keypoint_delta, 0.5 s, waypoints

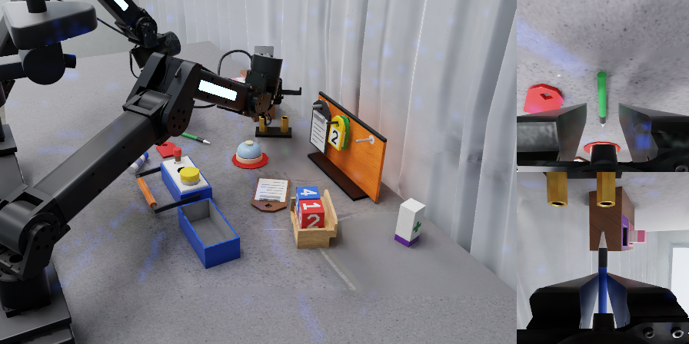R 16 481 1160, 6 26 96, -100 0 6, 9. L -203 570 1171, 41 86 -29, 56 0 83, 32. Camera 611, 0 53 85, 100 0 0

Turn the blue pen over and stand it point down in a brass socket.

R499507501490498501508498500 L500499499502501505497501497
